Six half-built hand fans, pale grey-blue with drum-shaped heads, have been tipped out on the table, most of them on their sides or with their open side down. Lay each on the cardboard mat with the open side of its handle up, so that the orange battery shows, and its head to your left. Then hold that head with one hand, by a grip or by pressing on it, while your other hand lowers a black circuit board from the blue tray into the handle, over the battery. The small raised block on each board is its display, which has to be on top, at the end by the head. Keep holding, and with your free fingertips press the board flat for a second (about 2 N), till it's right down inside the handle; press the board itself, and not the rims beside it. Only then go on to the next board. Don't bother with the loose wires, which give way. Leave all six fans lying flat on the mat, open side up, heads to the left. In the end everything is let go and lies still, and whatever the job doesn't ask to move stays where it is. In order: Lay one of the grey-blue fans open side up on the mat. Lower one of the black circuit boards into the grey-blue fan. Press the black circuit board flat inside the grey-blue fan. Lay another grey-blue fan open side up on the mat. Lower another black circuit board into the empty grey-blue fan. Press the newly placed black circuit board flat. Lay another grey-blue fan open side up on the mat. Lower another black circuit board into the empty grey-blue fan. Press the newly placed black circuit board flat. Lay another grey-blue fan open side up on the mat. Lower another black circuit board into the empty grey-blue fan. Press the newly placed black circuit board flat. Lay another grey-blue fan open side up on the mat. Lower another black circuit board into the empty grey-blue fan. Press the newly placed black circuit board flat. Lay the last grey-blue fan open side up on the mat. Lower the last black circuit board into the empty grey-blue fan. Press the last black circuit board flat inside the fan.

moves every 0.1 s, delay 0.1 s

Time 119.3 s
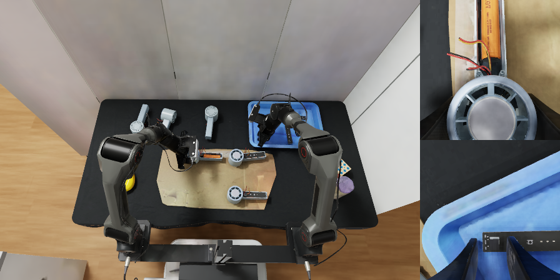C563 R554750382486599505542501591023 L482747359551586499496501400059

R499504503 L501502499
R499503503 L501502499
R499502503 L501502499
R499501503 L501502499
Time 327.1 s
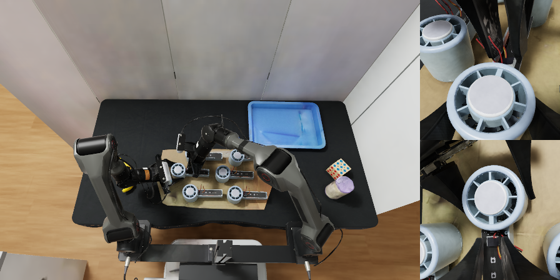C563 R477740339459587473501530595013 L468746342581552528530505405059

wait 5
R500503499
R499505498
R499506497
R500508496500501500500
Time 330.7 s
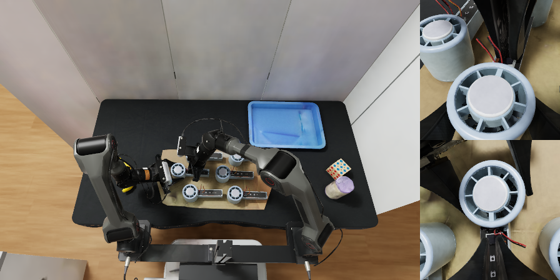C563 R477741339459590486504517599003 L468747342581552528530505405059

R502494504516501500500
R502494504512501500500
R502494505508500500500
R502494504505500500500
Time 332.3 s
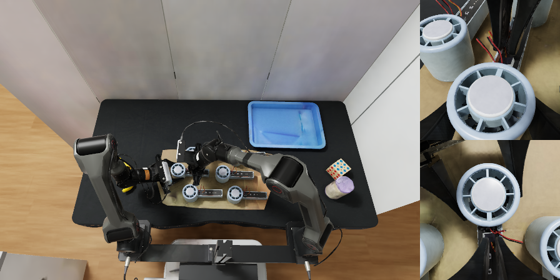C563 R477740340460591504504497600003 L468747342581552528530505405059

hold
hold
hold
R499500501494500501511
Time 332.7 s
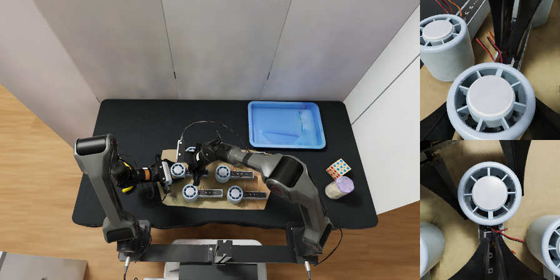C563 R478740340460592504504497600003 L468747342581552528530505405059

R499499502488499501511
R498498503484499502506
R498501501482498502500
R499503499482498502500
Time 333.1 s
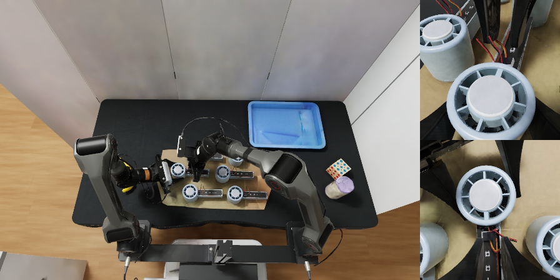C563 R478738341459591494504509600013 L468747342581552528530505405059

R498503498482498502500
R498503498483498502500
R498502499483498502500
R498504498486498502500
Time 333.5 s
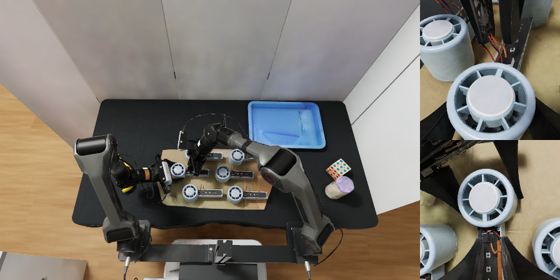C563 R477738342457587477503527596013 L468747342581552528530505405059

R498506497489498502500
R498507496493498502500
R498508495496498501500
R498507497
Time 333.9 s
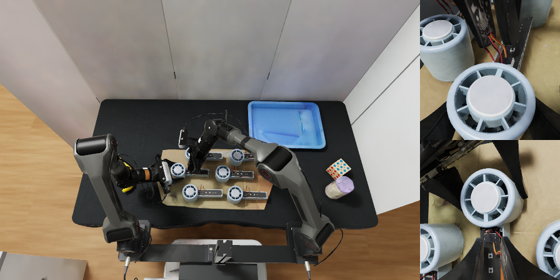C563 R477738342456584468502536593013 L468747342581552528530505405059

R498505498
R498505498
R498504498
R498504498
R498504498
R498503498
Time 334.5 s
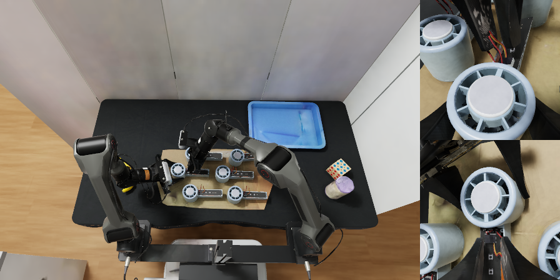C563 R477739341456583467501537593013 L468747342581552528530505405059

R499502499
hold
hold
hold
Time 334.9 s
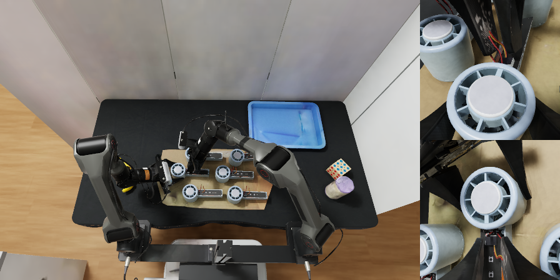C563 R477740341456583466500538592013 L468747342581552528530505405059

hold
R502501499
R504502497499501500500
R505503497
R505502498
R502499501
R501497503
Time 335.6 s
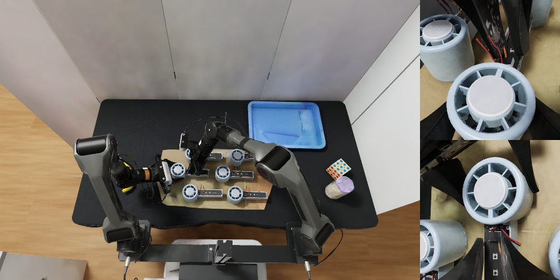C563 R478741339457582464500540591013 L468747342581552528530505405059

R500498503
R500499502
R500500501
R500501501
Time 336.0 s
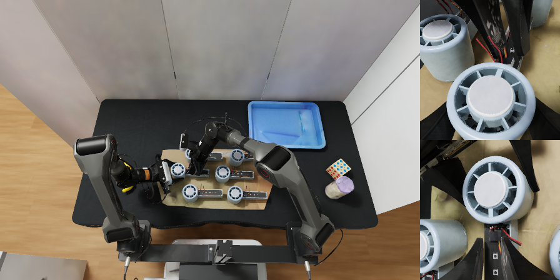C563 R478742339456582464500540591013 L468747342581552528530505405059

R500501500
R500502501
R501502501
R501501502
R501501502
R501501501
R501501501
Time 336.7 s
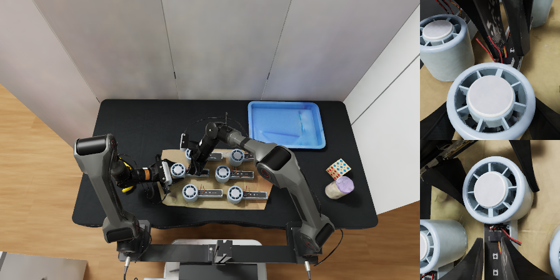C563 R478742339456582464500540592013 L468747342581552528530505405059

hold
hold
hold
hold
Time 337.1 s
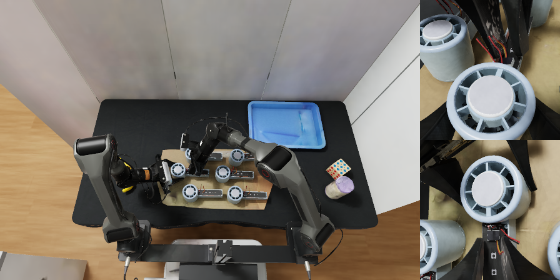C563 R478742339455582465501540592013 L468747342581552528530505405059

R500501501
R499501502502500500500
R499501501
R499501501
R497501501
R495501500
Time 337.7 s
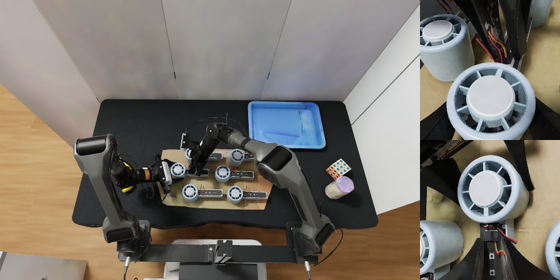C563 R478742340455583466502539592013 L468747342581552528530505405059

R494501499
R493501499
R494502499
R495503499
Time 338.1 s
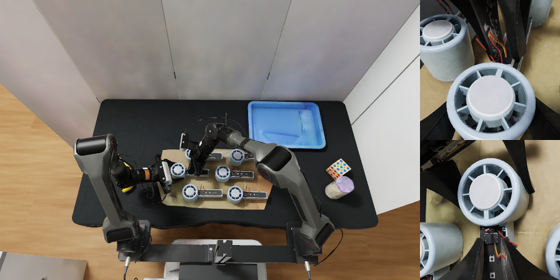C563 R478742340455583467502538592013 L468747342581552528530505405059

R496503499
R496504498
R496503498
R497503498
R497503498
R497503498
R497503499
R498503498
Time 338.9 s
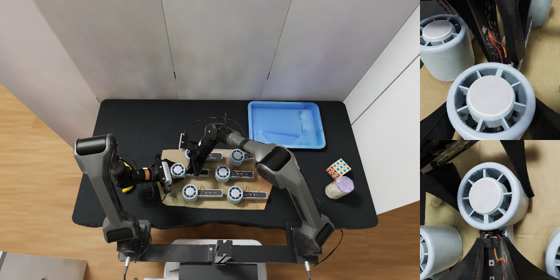C563 R476742340454583467502537593013 L468747342581552528530505405059

R500503498499500499493
R501503499499500499493
R501503499
R501503499
